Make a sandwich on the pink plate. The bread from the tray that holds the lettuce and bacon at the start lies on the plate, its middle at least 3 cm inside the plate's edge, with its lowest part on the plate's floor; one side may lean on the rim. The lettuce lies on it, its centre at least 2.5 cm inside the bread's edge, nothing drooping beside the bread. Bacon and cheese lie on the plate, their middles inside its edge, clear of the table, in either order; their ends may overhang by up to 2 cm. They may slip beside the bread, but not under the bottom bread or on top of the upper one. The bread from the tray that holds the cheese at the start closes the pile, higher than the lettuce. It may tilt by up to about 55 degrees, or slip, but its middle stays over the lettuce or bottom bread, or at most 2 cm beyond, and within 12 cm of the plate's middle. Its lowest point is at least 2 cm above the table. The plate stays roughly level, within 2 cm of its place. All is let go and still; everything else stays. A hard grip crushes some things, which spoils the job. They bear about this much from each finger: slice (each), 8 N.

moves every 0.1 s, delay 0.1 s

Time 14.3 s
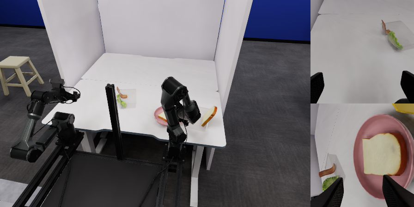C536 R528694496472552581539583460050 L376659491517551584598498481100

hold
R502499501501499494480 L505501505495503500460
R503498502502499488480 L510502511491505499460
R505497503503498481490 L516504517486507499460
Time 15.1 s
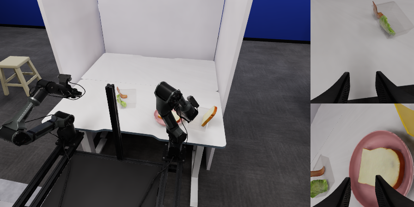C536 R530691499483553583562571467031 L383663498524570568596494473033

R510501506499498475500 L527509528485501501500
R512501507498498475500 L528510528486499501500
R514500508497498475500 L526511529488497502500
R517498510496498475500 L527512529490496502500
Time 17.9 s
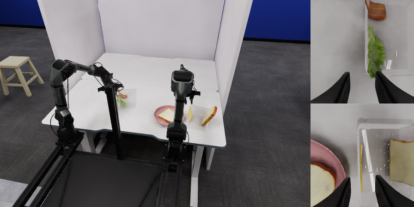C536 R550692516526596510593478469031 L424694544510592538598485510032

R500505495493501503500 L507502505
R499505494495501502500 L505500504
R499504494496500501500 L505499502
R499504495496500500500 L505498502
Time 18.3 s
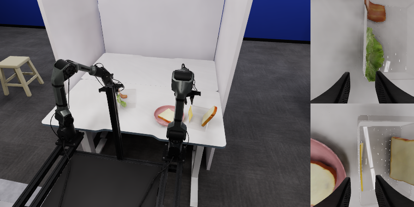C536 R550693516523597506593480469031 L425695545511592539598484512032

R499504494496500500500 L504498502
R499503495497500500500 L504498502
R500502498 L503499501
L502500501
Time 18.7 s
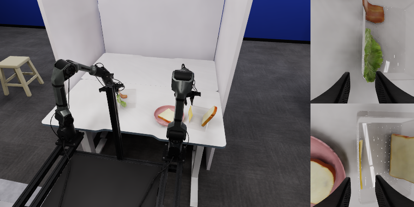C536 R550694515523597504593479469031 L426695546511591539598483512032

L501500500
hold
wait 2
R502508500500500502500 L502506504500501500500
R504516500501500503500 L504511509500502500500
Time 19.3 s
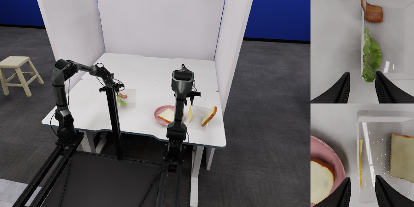C536 R550694515523597503593479470031 L426695546511591539598483511032

R506524500501500504500 L505518512500503501500
R506529500502500504500 L504520513
R505528502502500503500 L502521511
R504526502 L501520509
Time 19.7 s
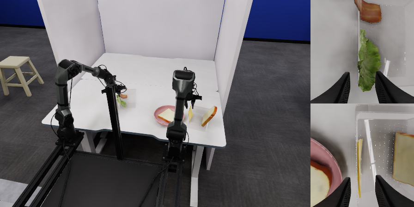C536 R552701514520598502594482470031 L429701549512592539598483509032

R503522502 L501517507
R502519502 L500515506
R502512502502500500475 L498509504500500500475
R502506501502500500475 L497505502500500500475
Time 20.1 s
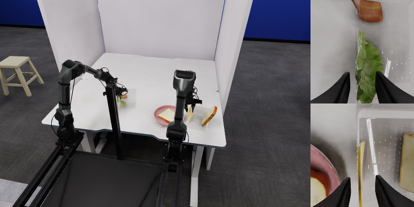C536 R553708514518598503594483470025 L430706550512591539598484507026

R502503501501500500488 L497502501500500500487
R501502501 L497501500
L496502500
L496502500
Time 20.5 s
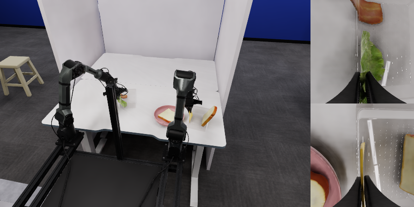C536 R553708514518598503594483470003 L430707551513591539598483508007

R501493501 L497494499
R501485501 L497485499
R500475500 L498475499
R500466501 L499466500
R499463500501501499500 L500462500
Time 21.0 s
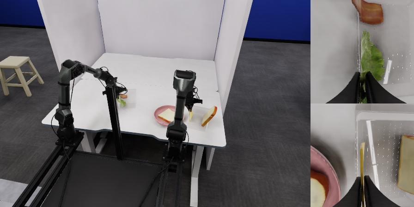C536 R554707515519598503594483470003 L429705551512592538599485507006

R498463500 L499462499
R498467499 L499467498
R497470499 L499471498
R496480499 L499481498
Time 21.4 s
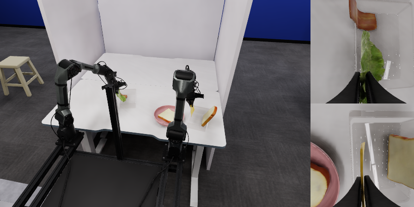C536 R555696515520598503593482469003 L429694551512591539599484507006

R496487500 L499488498
R496492501 L500492498
R496492501 L500493499
R496493501 L500493499
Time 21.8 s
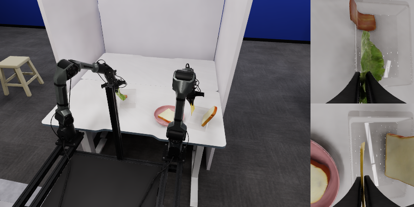C536 R555693514520598503593482469003 L429692551511592539599485507006

R496493501 L500493499
R497494501 L501494500
R498496501 L501496500
R499498501 L500498500
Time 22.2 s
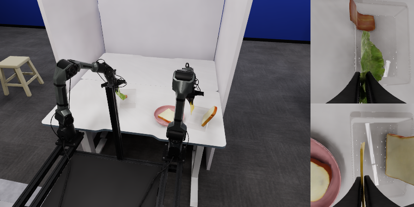C536 R554692514520598504593482469003 L429690551512591539598484507006

hold
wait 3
L509499496502501498500
L519496493504502495500
L530497488506504493500
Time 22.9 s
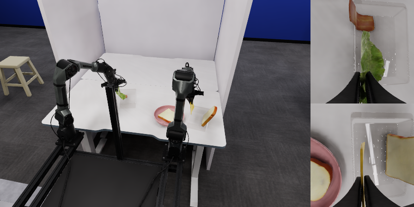C536 R554691515520598504593482469003 L429690551512591539598484507006

L538498486507505491500
L541500484506506491500
L542501483506507490500
L542502483505507490500
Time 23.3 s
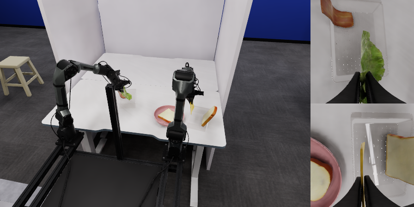C536 R554691515520598504593482469003 L441688546523587544596474501006

L543504482504507490500
L543506482503506490500
L543509481502506490500
L543511481501506490500
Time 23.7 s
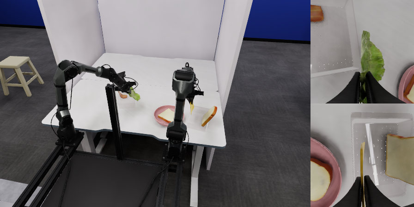C536 R554691515520598504593482469003 L454688541536581546593463494006

L543511481501507490500
L543510481500507489500
L543509480500507489500
L544509480499507489500
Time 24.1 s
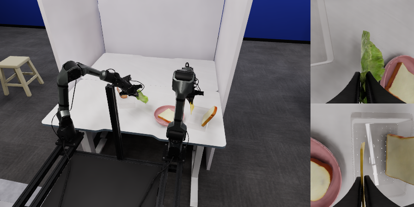C536 R554691515520598504593482469003 L467690535547576544587453488006

L545508480498506488500
L546507480498507488500
L546506480498507487500
L545507479497507487500
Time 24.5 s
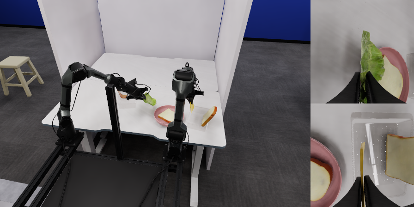C536 R554691515520598504593482469003 L480692530558571540580442485006

L545507479496507487500
L545507478496507487500
L545508478495506487500
L544508478494506487500
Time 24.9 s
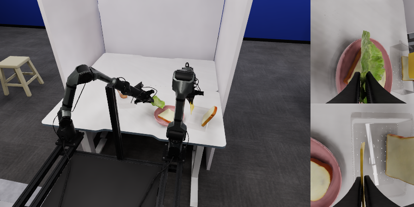C536 R554691515520598504593482469003 L493695525569564534571432482006

L544509478493506487500
L542511478493506487500
L540512478493507488500
L533516480494507490500
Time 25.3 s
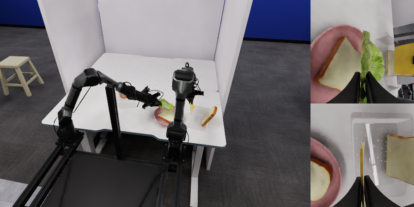C536 R554691515520598504593482469003 L505697520578557527562423485006

L528519483494506492500
L519522486496505494500
L513524489498504496500
L507521492499503498500
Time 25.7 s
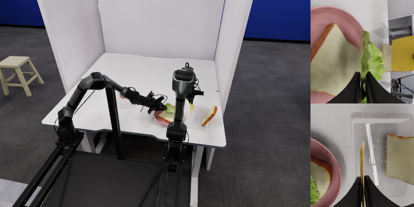C536 R554691515520598504593482469003 L514704516584551520554417487006

L505518494
L505510495500501498529
L505504495501501498529
L504502495501501498517
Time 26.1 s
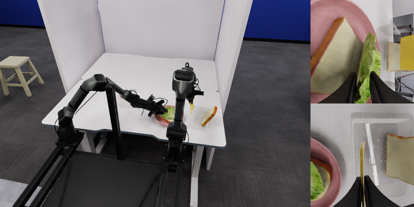C536 R554691515520598504593482469003 L514709516584551519554417487025

L503502494
L503502494
L503503494
L502504494
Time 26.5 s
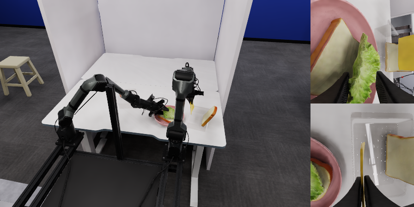C536 R554691515520598504593482469003 L515709515584550520553416487034

L495503497
L488502500
L480501502
L476498506
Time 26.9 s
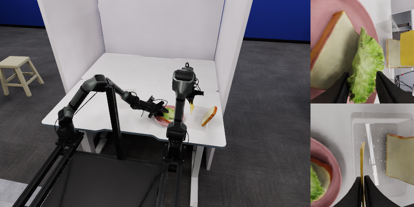C536 R554691515520598504593482469003 L513711513585550518553416486034

L475492508
L475490509
L477483506
L479476504
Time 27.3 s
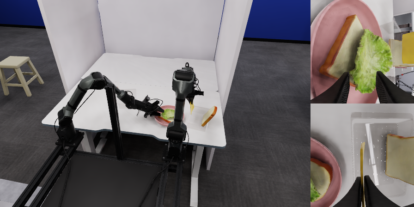C536 R554691515520598504593482469003 L506709515585550518553416487034

L480467501
L480462499
L484474499
L489488501
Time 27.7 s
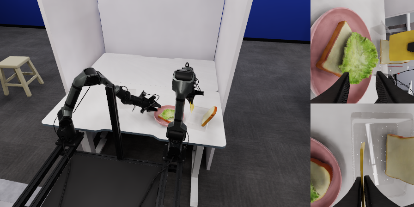C536 R554691515520598504593482469003 L501699514586548518550415486034

L493499503499499503500
L493503503499499503500
L494502503
L495500504
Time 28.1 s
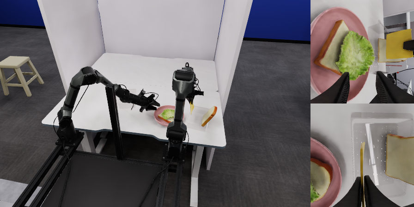C536 R554691515520598504593482469003 L500697514586549517551415486034

L496500503
L497500502
hold
hold
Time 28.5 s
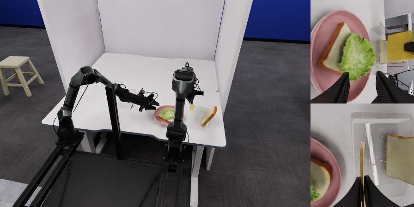C536 R554691515520598504593482469003 L499697515585549518552416487034

hold
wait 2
R499498500505503502500 L494498505502498501500
R498495500510507504500 L487495511505496501500
R496494500514511506500 L480494516508494503500
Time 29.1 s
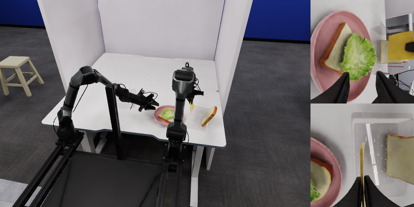C536 R553691515519598505593484468003 L498697515584550519553416486034

R496494501517513507500 L476494520509493503500
R494494501518515508500 L473495523509492504500
R493494501519515508500 L472496523509492505500
R492495501519516509500 L471497524509491506500
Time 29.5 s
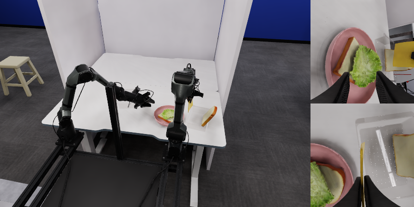C536 R551688515513597520589497455003 L490695521581551529557420482034

R491496502519516509500 L471497524509491506500
R490496502518517509500 L470498524509491507500
R489497502518517510500 L470498524508492507500
R489497502518517510500 L470499523507492507500
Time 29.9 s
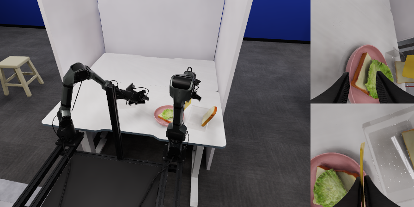C536 R547686515509593537580515441003 L480694528574553542564426480034

R489498502518517511500 L470499523507492507500
R489498502518517511500 L469499523506492508500
R489498502517517511500 L469499523506492509500
R488498502517517512500 L469499523505492509500
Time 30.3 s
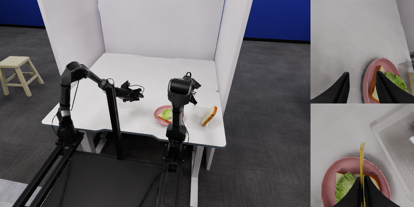C536 R543686515507585552565535433003 L471693535566555551572433480034

R487499502517517512500 L469500523505492508500
R486499502517517512500 L469501523504492508500
R486499501517517513500 L469501522503492508500
R486500501516516513500 L469500522503492508500
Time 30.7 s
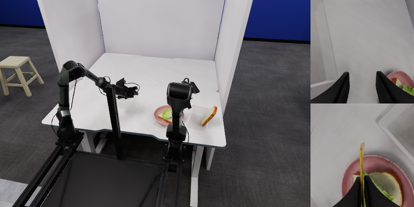C536 R538686515506576564547555431003 L461693543556558560579441483034

R485500501516516514500 L469500522502493508500
R484501501515516514500 L469501522502493508500
R484502500515517515500 L469501522501493508500
R483504500514517515500 L470501521500493508500
